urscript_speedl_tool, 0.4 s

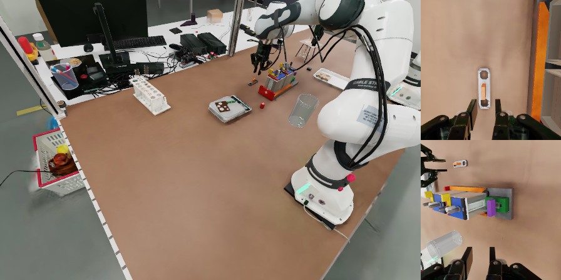R 650 438 1199, -33 78 -53, 60 61 52, 27. L 330 588 1088, 0 100 0, 71 0 -70, 28. Camera 672, 6 75 66, 100 -8 0

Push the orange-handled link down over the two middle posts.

speedl(in_tool([0.001, -0.001, -0.001, 0.00, 0.00, 0.00]), a=5) # right
rq_move(177) # right
speedl(in_tool([0.001, -0.001, 0.022, -0.01, 0.00, 0.02]), a=5) # left
rq_move(174) # left
